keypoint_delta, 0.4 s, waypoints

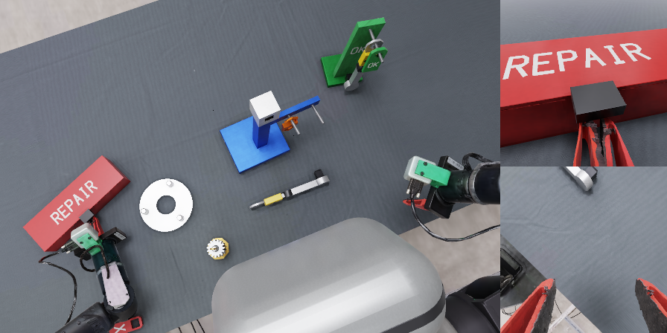R 333 714 116, -35 93 15, 40 0 92, 52. L -391 881 64, -49 35 80, 85 1 52, 4. Camera 919, 0 97 22, 100 0 0

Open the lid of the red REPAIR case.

R500500500498500496502500504 L498465506500508494507508499
